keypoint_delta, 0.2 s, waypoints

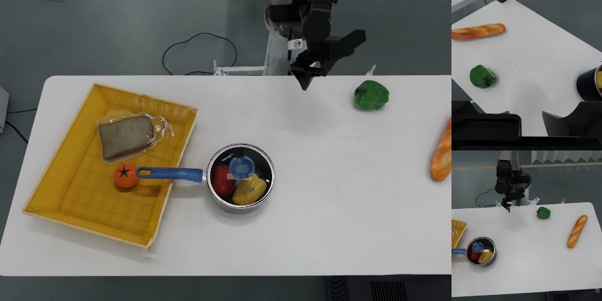R 239 720 531, 34 81 -49, -78 -5 -63, 74. Camera 853, 0 91 41, 100 0 0

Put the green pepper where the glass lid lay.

R573496497493514572562506519
